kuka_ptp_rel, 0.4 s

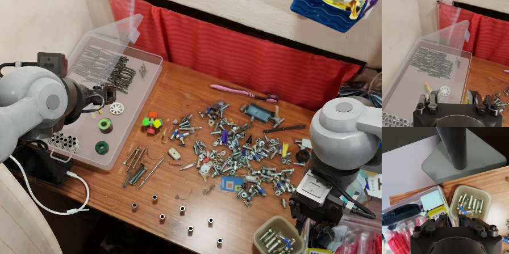R joints 86 39 -124 121 34 0 -75, 275 -240 117, -25 0 -97, 70 70 -18, 20. L joints 115 54 -77 -94 -142 27 -26, 639 121 197, 58 -24 -78, -28 -96 8, 55. Camera 125 22 914, 48 -9 -87, -19 -98 0

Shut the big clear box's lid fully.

R: GRIP(20.3)
L: PTP_REL {A1 10.71, A2 3.00, A3 1.66, A4 -0.47, A5 0.60, A6 -7.62, A7 1.48}
L: GRIP(56.0)
